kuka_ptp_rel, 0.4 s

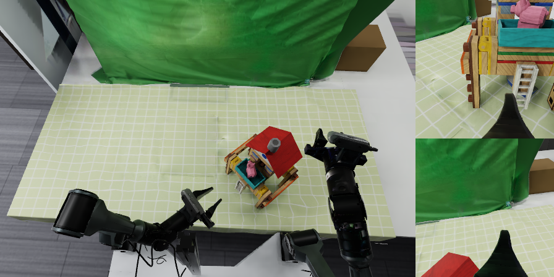R joints 13 39 -56 -29 44 32, 244 -316 388, 94 -13 -32, -15 -99 -3, 50. L joints -100 83 -21 -62 -59 30, 121 -15 157, 65 -73 -24, -75 -66 0, 45. Camera -83 -6 977, 45 3 -89, 5 -100 0

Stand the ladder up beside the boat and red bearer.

R: PTP_REL {A1 -17.58, A2 -0.29, A3 -0.40, A4 -4.21, A5 0.56, A6 3.26}
R: GRIP(51.7)
L: PTP_REL {A1 -0.05, A2 -0.43, A3 -0.21, A4 -0.74, A5 0.53, A6 0.84}
L: GRIP(45.5)
